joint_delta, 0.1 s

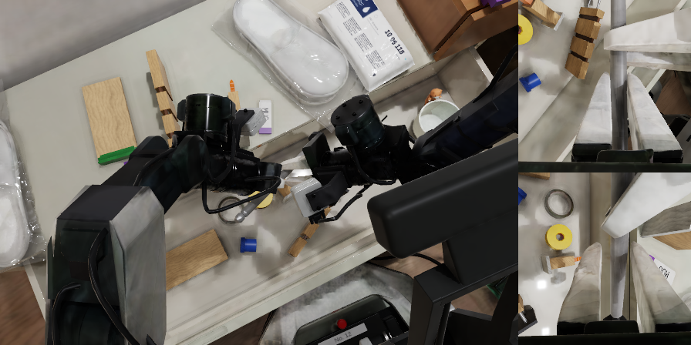R joints 42 116 -60 -32 3 -77, 347 21 78, 33 63 -70, 87 7 48, 24. L joints -29 113 -94 33 -21 10, 342 53 94, -24 -56 -79, -49 -63 60, 13. Camera 251 119 762, 17 -7 -98, -40 -92 0

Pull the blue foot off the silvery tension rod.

R499501499499499500476 L501500499499500499487
